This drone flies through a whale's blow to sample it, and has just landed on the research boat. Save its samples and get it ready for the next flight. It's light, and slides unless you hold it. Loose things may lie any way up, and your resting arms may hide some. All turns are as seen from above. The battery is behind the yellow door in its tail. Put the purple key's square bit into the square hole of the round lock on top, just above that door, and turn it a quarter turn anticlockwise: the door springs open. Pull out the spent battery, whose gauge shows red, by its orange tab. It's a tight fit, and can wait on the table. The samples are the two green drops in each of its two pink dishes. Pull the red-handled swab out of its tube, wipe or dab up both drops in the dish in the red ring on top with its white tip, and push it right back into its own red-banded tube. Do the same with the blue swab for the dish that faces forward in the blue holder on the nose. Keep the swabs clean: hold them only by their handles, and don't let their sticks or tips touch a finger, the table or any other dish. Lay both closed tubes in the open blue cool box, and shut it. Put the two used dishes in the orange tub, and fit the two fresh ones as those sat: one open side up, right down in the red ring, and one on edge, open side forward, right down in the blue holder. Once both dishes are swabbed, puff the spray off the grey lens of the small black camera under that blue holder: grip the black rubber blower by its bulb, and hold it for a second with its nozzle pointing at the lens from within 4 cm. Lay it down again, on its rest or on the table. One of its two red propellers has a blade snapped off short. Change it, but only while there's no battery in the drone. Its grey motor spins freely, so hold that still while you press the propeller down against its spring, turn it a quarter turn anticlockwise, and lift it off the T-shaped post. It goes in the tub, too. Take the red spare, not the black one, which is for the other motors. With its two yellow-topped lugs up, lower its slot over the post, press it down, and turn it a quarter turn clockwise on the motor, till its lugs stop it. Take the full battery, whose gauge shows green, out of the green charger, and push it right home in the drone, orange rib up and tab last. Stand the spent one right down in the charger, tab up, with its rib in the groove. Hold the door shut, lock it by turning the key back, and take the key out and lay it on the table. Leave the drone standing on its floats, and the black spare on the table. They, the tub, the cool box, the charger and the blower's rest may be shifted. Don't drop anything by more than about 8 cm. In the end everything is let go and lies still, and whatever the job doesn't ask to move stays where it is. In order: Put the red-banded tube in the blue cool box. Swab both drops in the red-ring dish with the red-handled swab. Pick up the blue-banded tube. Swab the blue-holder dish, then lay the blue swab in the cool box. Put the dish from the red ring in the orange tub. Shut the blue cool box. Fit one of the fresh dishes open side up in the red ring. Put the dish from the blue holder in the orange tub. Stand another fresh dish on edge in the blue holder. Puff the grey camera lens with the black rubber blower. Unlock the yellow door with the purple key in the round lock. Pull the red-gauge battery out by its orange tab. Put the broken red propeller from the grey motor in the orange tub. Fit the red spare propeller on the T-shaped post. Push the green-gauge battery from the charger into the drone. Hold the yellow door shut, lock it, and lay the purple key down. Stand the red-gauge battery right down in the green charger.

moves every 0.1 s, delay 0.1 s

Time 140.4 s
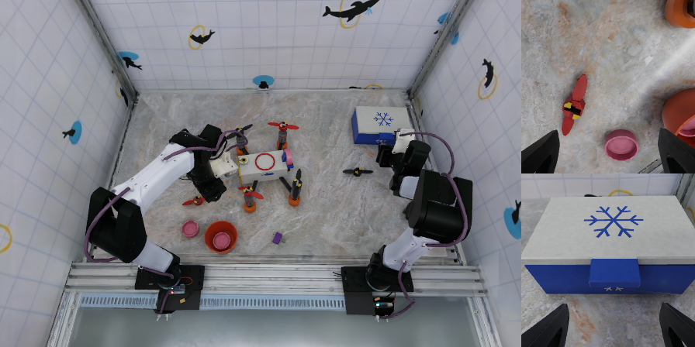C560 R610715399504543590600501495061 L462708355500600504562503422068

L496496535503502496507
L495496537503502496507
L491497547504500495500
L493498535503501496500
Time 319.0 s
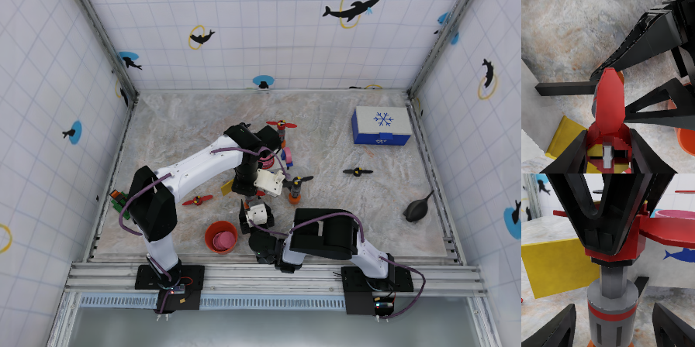C560 R492718352474506596596498527052 L492704351499600502474501403028

hold
hold
hold
R501500500500501500460
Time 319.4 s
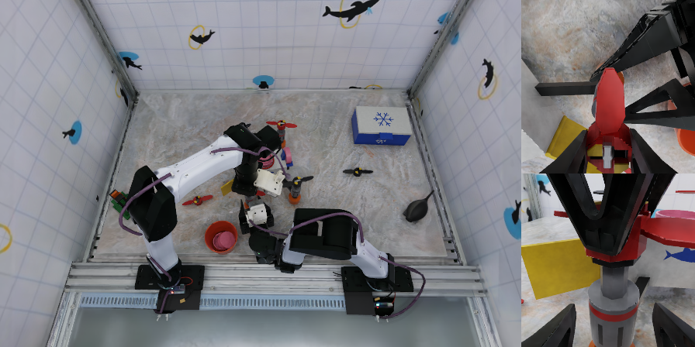C560 R491718352473506596596499527052 L492704351499600502474501403028

R501500500500501500460
R501500500500501500468
R500500500500501500471
R500500500499501500471
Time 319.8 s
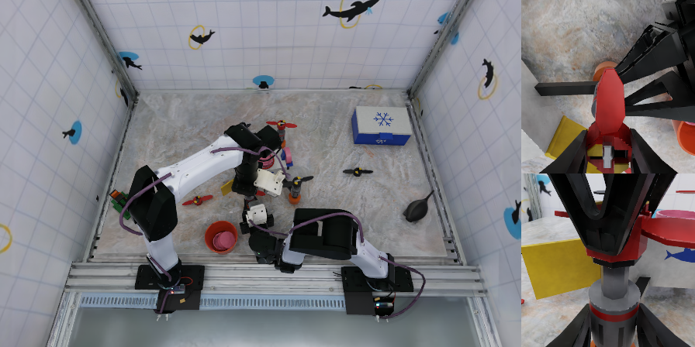C560 R491718352473506596596499527030 L492704351498600501474501403028

R500500500499501500470
hold
hold
hold
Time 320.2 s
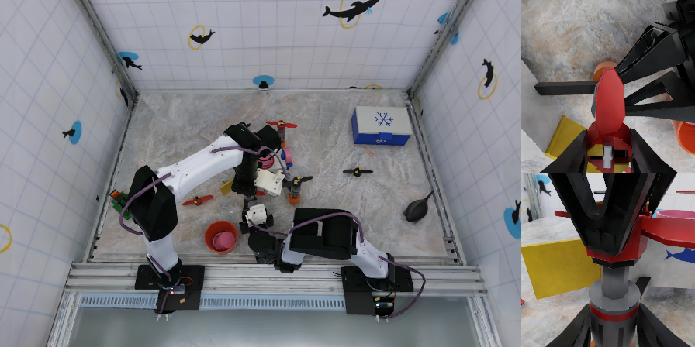C560 R491718352474506596596499527030 L492704351498600501474501403028

hold
hold
hold
hold
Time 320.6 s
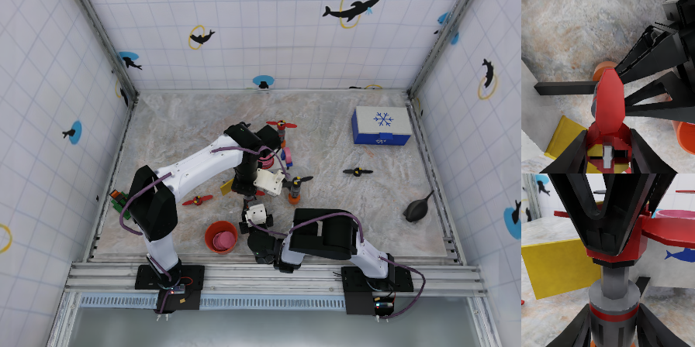C560 R491718352474506596597499526030 L492704351498600501474501403028

hold
hold
hold
hold
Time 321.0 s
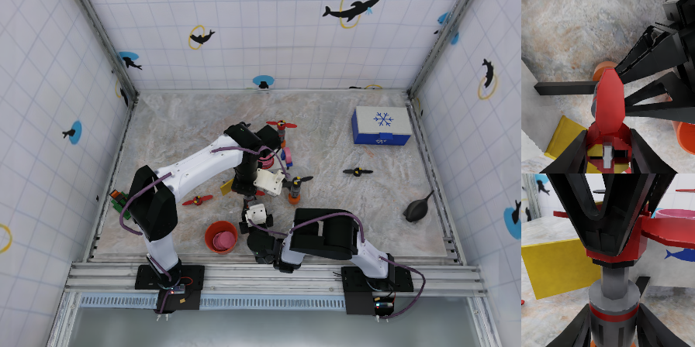C560 R491718352474507596597499526030 L492704351498600501474501403028

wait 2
L500503500501499500490
L500507500
L500507500501490500490
L500507500501483500490
L500507500501476500490
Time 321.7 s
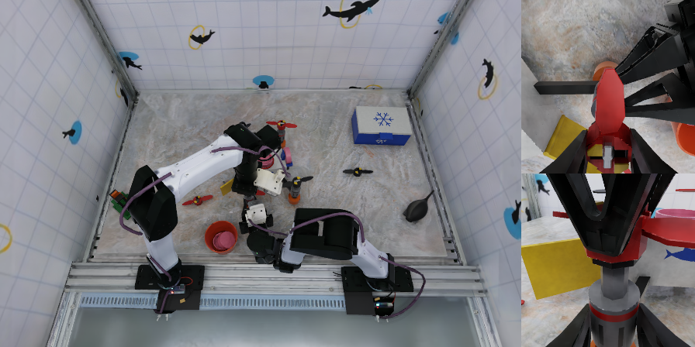C560 R491718352474507596597499526030 L492704351498600501480501402027

L500507500500473500490
L500507500500470500490
L500507500500465501490
L500507500500460500490
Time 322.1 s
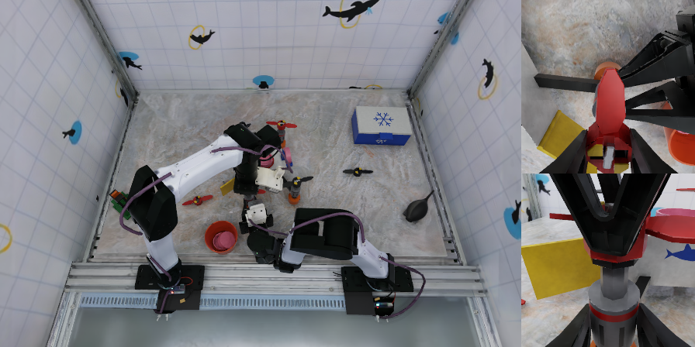C560 R491718352474507596596500526030 L492704351498600501491501400028

L500507500500459500490
R502500500 L500507500500458500490
R502500500 L500507500500457500490
L500507500500457500490
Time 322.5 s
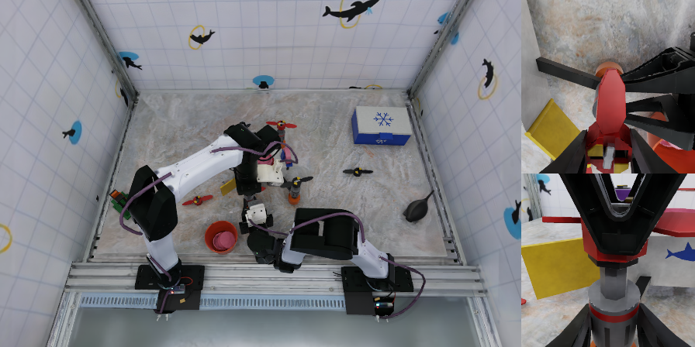C560 R491718352473507596596500527030 L492704351498600501516502401028

R502500500 L500507500500457500490
R502500500 L500507500500458500490
R502500501 L500507500500457500490
R502500501 L500507500500458500490
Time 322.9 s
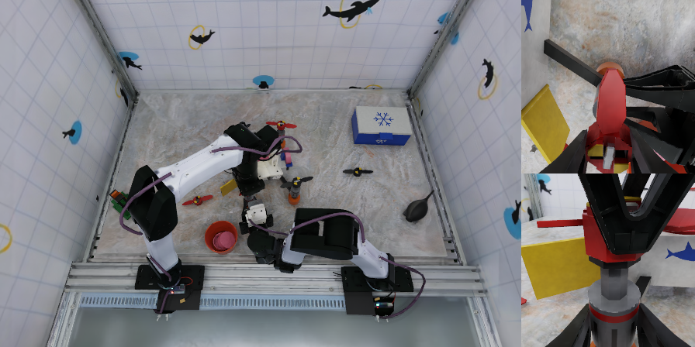C560 R491718352473507596596500527030 L492704351497600501545502411028

L500507500500457500490
L500507500499457500490
L501507500499457500490
L501507500499457500490
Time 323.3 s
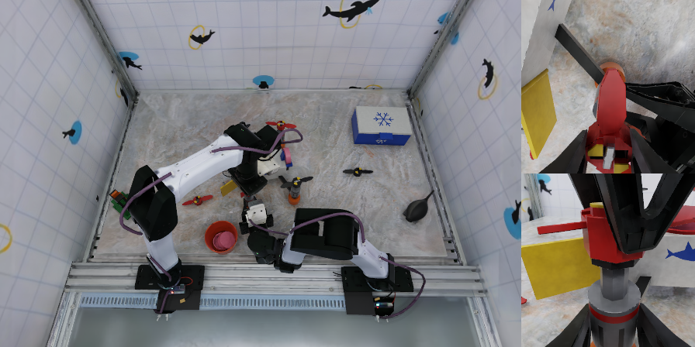C560 R491718352473507596596500527030 L492704351497600501567503426028

L500507500499456500490
L501507500499457500490
L501507500499456500490
L501507500499464500490
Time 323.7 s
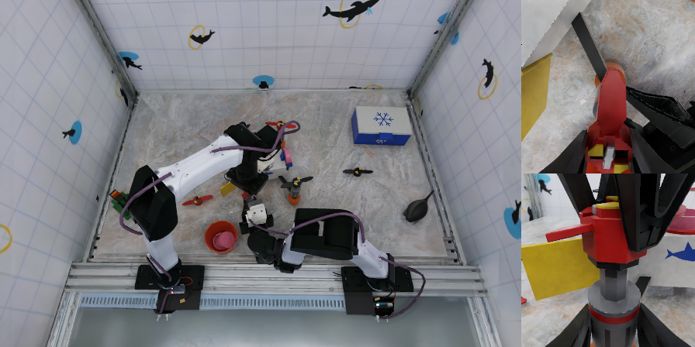C560 R491718352473507596596500527030 L492704351497600500585503447028

L501507500499472500490
L501503500499479500490
L501500500499481500490
L501497500499483500490
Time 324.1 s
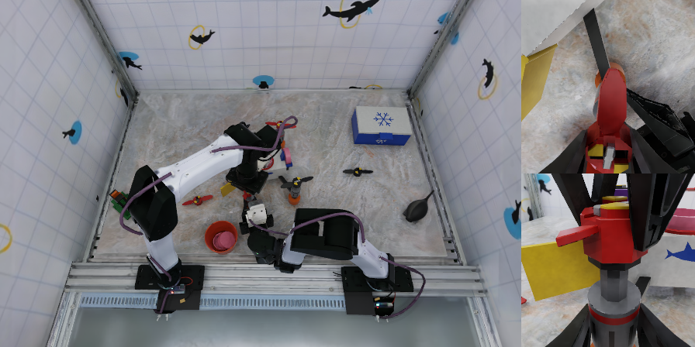C560 R491718352473507596596500527030 L492704351497600500590503456028

L501494500499484500490
L501490500500485500490
L500487500500486499490
L500482500501487499490
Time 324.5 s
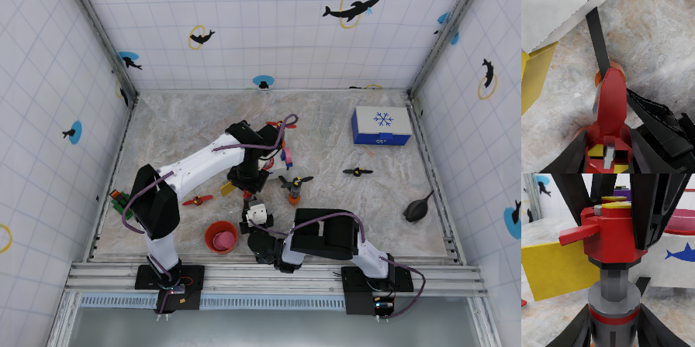C560 R491717352474506596596501526030 L492703351496600499591503458028

R500502500 L500478500501487499490
R500503500 L500479500501488498490
R501505500500500497490 L500481500502488498490
R500506500500499496490 L499483499502489497490
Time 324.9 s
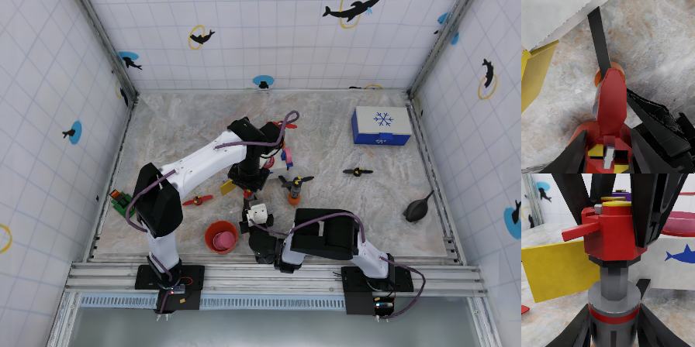C560 R491716352474505596596503526030 L492702351494600497591504460028

R500507500499499496490 L499484499502489497490
R500507500499499496490 L500484499503489497490
R500507500499499496490 L499484499502489497490
R500507500499499496490 L499484500502490497490
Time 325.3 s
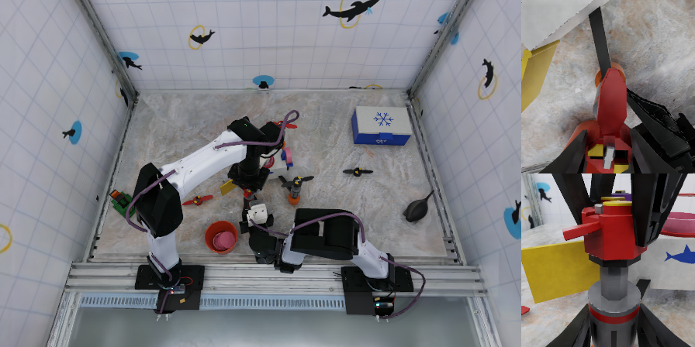C560 R491716352474505596596503526030 L492701351494600497592504461028

R501507501499499496490 L500485500503491497490
R502509502499500496490 L501487500503492497490
R502511502499500495490 L502489501503494497490
R502511502499500495490 L502490501503495497490
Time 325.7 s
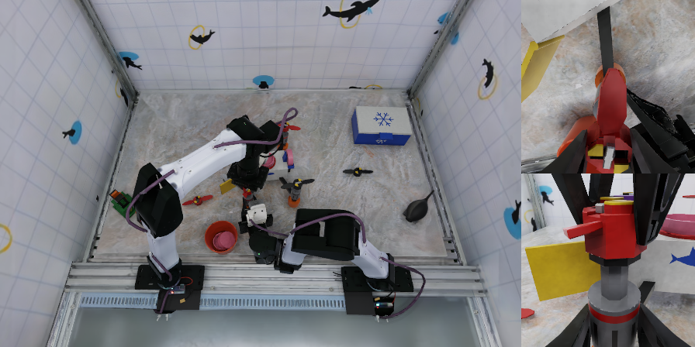C560 R490714351473504596596504527030 L492700351494600496594505465028

R503512502499500495490 L502491501503497497490
R503513502499500494490 L502492501503498496490
R503514502498500494490 L502493502503500497490
R504516502498500493490 L502495502502501497490
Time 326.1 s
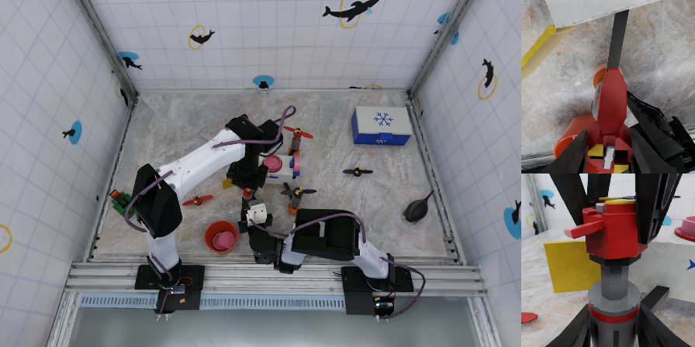C560 R490713351473502596596506527030 L492699351495600497595504470028

R505518502498500492490 L502497502502502498490
R505519502498500492490 L502498502501502498490
R505519502497500492490 L503499502501502498490
R505520502497500492490 L503499502
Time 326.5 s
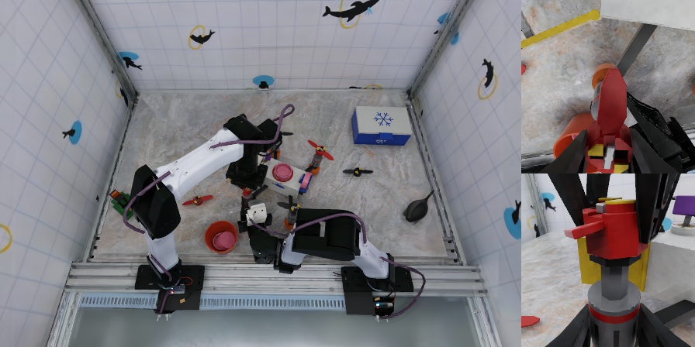C560 R490712351473502596596506527030 L491698351495600498595504471028

R505521502497500492490 L503500502
R505521502497501492490 L503500502
R505521502497500492490 L502501502
R505522502497500492490 L502501502
